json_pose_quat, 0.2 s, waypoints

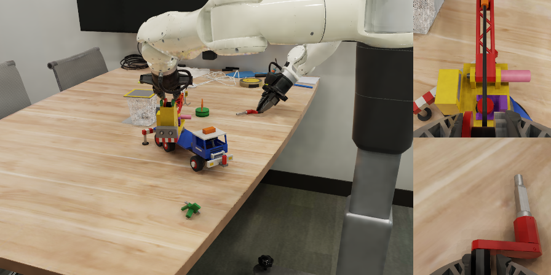R 392 -448 19, 51 48 -71, 72 -69 6, 12. L 572 -15 175, 19 -61 -77, -96 -29 -1, 28. Camera 47 1043 529, 33 -86 -38, -93 -36 -1
{"right": {"position": [0.392, -0.448, 0.019], "rotation": [0.125, -0.847, -0.372, -0.358], "gripper": 0.012}, "left": {"position": [0.572, -0.015, 0.175], "rotation": [0.200, 0.754, -0.563, 0.273], "gripper": 0.028}}

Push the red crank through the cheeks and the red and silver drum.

{"right": {"position": [0.409, -0.465, 0.046], "rotation": [0.122, -0.845, -0.377, -0.358], "gripper": 0.000}, "left": {"position": [0.573, -0.016, 0.174], "gripper": 0.016}}
